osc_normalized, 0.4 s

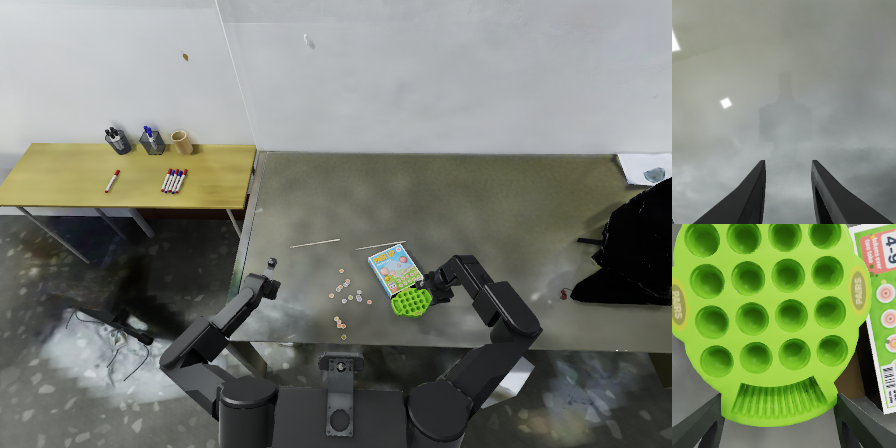R 448 -308 85, -10 32 -94, 97 25 -1, 66. L 454 279 81, 27 -7 -96, -26 -97 0, 28. Camera -82 -12 1330, 56 4 -83, 4 -100 -2

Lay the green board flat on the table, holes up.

[0.067, 0.343, 0.018, 0.002, -0.002, -0.202, 0.39, 0.000, 0.000, 0.000, 0.000, 0.000, 0.000, 0.43]
